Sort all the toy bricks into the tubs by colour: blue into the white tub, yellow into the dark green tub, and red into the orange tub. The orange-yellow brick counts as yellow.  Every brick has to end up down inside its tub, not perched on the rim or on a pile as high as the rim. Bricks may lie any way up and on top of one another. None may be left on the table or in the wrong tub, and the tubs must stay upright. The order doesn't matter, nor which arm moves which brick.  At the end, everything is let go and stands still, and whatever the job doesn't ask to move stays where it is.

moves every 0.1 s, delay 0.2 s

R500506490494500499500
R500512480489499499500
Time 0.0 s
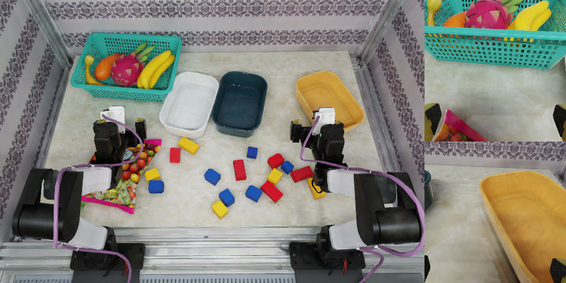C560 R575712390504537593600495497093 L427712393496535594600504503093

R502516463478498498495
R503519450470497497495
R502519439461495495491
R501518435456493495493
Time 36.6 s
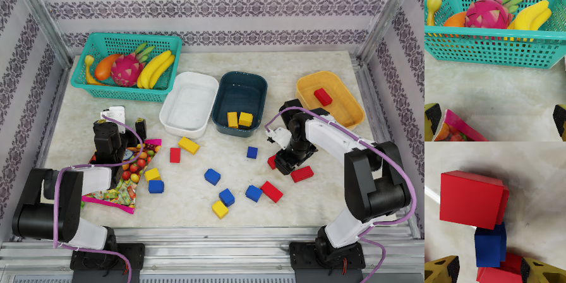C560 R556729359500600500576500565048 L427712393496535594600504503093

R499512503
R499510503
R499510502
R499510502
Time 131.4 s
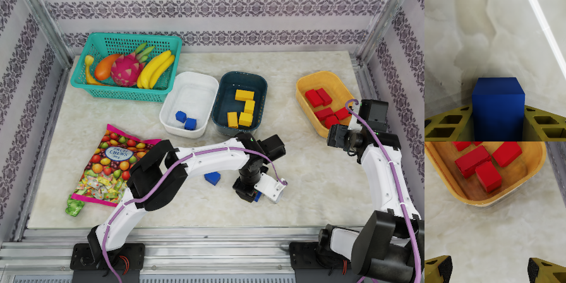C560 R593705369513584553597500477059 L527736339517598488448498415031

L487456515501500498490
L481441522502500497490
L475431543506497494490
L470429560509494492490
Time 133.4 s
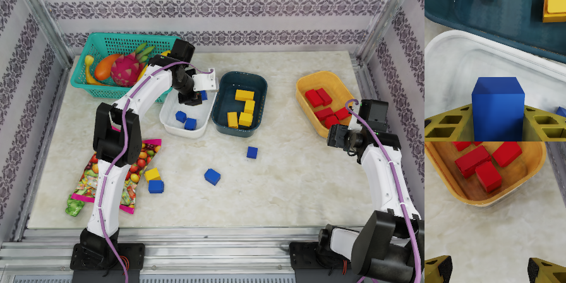C560 R593705369513584553597500477059 L486719420538588529509528404031

L503523510501499499490
L504516507
L502510507
L500506508
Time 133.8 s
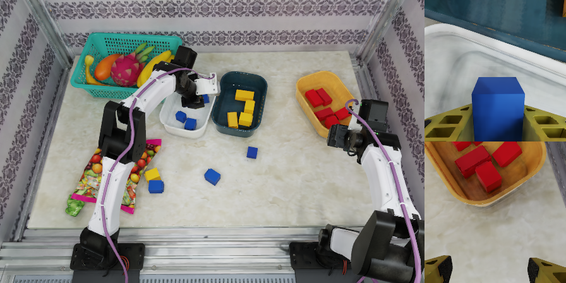C560 R593705369513584553597500477059 L487727423538588530510528404031

L499506508502500500520
L499506506501500500521
L499506506501500500519
L499506506
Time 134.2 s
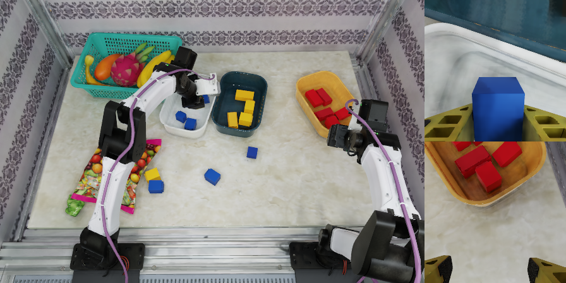C560 R593705369513584553597500477059 L488727424539587530511528405041

L499505506
L499501506
L500497505
L500495504
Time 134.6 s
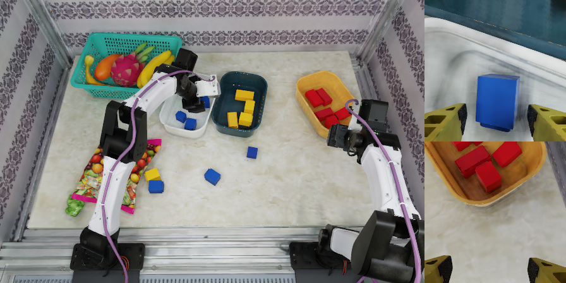C560 R593705369513584553597500477059 L488730424538588530511527404051

L501494504
L501495503
L501495502
L500498501
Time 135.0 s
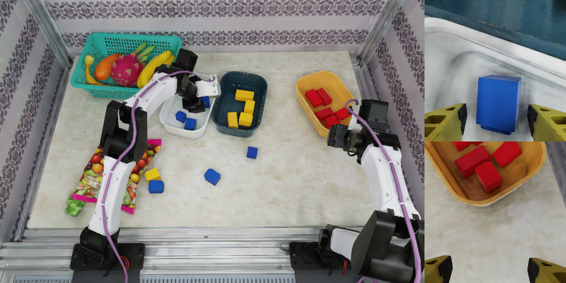C560 R593705369513584553597500477059 L488730424538587530511528405051

hold
hold
L497482498
L494465495502500500500
L492456483501501503500
